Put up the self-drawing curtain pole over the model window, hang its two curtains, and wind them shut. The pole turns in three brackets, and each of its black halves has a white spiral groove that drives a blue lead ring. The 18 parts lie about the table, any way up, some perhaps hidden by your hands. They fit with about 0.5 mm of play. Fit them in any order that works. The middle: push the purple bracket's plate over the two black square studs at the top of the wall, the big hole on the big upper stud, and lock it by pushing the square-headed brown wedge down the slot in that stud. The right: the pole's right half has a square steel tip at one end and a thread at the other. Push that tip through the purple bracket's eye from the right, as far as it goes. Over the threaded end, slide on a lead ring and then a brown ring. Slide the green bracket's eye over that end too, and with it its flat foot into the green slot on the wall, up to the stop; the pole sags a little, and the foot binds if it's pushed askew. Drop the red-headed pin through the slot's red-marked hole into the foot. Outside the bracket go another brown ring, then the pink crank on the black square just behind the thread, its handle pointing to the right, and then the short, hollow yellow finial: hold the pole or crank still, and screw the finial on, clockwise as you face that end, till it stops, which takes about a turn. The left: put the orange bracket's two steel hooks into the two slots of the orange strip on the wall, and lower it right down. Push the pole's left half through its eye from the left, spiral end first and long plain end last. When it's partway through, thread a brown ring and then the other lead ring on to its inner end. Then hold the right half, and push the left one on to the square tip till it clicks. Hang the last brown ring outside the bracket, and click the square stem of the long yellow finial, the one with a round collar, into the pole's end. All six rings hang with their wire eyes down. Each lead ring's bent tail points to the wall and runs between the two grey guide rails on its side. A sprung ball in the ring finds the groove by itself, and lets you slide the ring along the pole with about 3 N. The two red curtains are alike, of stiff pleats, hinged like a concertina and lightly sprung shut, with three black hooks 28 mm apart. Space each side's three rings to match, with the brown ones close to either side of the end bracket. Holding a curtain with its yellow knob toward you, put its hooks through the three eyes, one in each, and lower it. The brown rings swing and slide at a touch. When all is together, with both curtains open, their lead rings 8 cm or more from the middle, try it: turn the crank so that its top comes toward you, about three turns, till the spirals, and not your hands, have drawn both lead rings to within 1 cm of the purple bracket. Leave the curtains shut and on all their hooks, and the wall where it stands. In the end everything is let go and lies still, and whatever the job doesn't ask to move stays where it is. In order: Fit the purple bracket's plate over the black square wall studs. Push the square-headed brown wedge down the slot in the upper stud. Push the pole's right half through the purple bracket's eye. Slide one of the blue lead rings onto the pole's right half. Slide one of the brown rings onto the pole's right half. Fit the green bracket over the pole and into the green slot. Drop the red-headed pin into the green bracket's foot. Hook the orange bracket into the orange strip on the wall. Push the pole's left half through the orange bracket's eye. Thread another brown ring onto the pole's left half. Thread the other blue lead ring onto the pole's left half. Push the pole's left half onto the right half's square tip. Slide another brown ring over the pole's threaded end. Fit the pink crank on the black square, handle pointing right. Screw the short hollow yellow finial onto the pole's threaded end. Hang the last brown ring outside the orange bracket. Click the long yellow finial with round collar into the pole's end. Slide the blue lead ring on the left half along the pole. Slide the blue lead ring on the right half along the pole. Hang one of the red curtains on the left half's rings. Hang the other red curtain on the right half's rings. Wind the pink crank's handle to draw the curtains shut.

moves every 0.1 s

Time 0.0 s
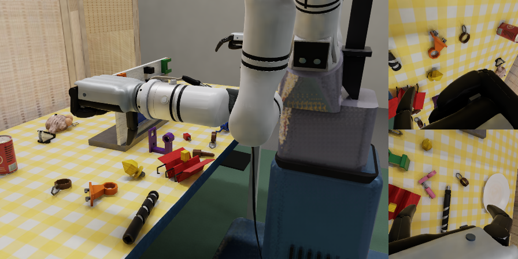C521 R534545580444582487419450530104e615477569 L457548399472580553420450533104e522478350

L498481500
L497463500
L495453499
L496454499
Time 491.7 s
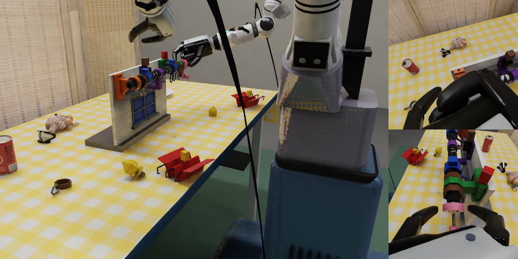C521 R491544536462551423408491539046e576468569 L467516457433565536558515580032e501435392

R497502496
R498500497500501500485
R498500498500501500485
R499500497499500500460
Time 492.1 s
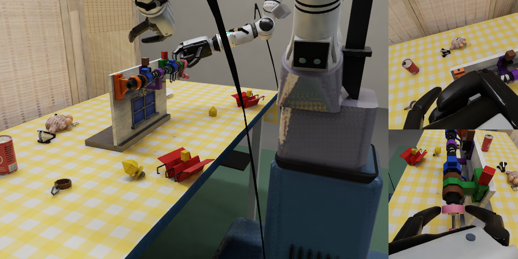C521 R491544535462551423409491540034e575469569 L467516457433565536558515580032e501435392

R499500499500500500466
R499500499500500500474
R499499499500500500474
R500499499500499500474
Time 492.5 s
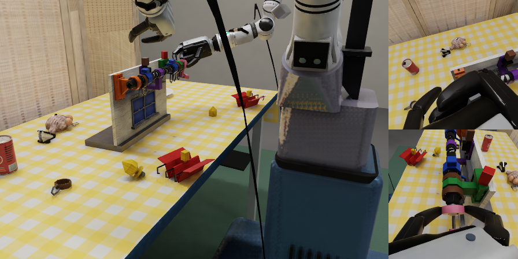C521 R490544535462551423409492540031e575469569 L467516457433565536558515580032e501435392

hold
hold
hold
hold
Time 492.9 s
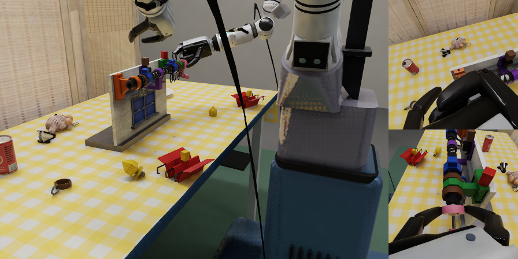C521 R490544535462551423408492539031e574469569 L467516457433565536558515580032e501435392

hold
R500500500507503503490
R500500501515505505490
R500499499514505508490
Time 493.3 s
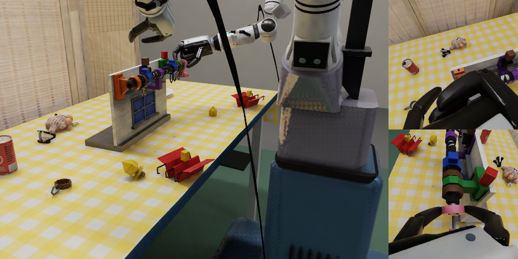C521 R490544535457560433410481540031e573473568 L467516457433565536558515580032e501435392

R500499500513504511490
R501501500513503512490
R501500500513502513490
R501500500511501515490
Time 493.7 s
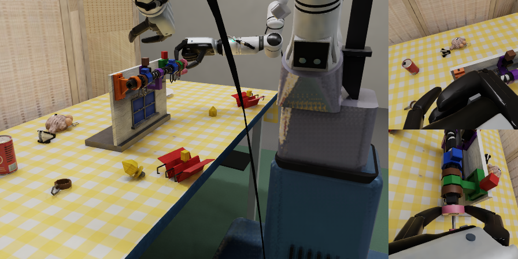C521 R490544535444563447417457536031e573487566 L467516457433565536558515580032e501435392

R500501500509501516490e512542490
R500501500508501517490e513543487
R500500500507501518490
R500500499507501515490
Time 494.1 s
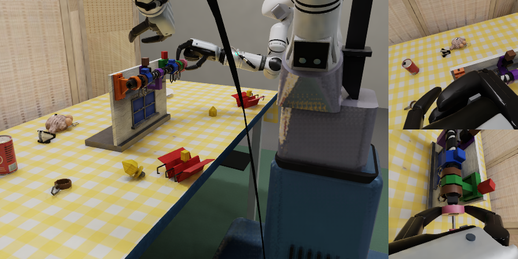C521 R490544535429554454431435530031e577502561 L467516457433565536558515580032e501435392

R500500498505501512490
R500500499500500502490
R499501500497501492490
R499500500496501488490
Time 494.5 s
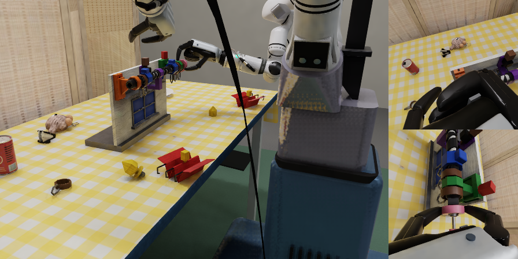C521 R490544535429554455430435531031e577504560 L467516457433565536558515580032e501435392

R500501499495500487490
R500500499498500496490e506494505
R500499499502500505490e508513496
R500501499503500507490
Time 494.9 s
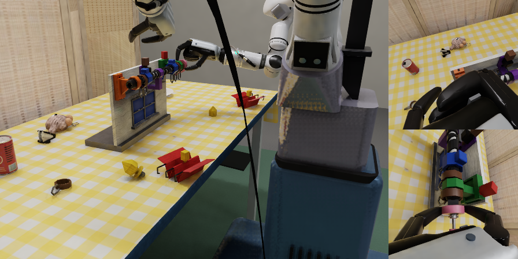C521 R490544534431556454428437531031e578502562 L467516457433565536558515580032e501435392

R499500499502501507490
R500500500501501504490
hold
hold
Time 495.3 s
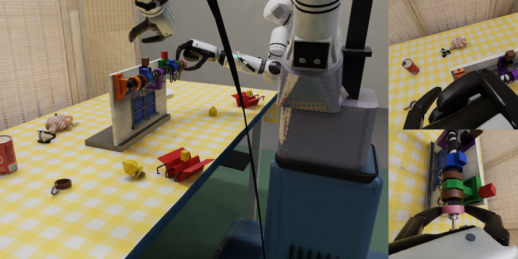C521 R490544534429553455431434530031e578505560 L467516457433565536558515580032e501435392

hold
R500500500
R499500498
R498500497
R498500496
R498500496499500499490
